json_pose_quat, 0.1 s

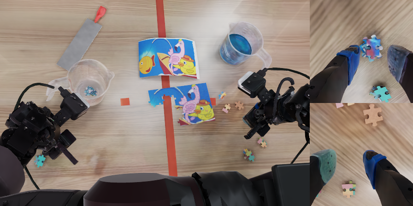R 238 -183 45, 17 14 -98, 67 -74 2, 26. L 202 263 18, 14 -16 -98, -75 -66 0, 26. Camera 2 199 853, 31 -18 -93, -6 -98 17
{"right": {"position": [0.238, -0.183, 0.045], "rotation": [0.033, -0.927, -0.358, -0.106], "gripper": 0.026}, "left": {"position": [0.202, 0.263, 0.018], "rotation": [0.045, 0.906, -0.409, 0.097], "gripper": 0.026}}

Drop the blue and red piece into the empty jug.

{"right": {"position": [0.205, -0.188, 0.044], "rotation": [0.031, -0.943, -0.316, -0.101], "gripper": 0.027}}
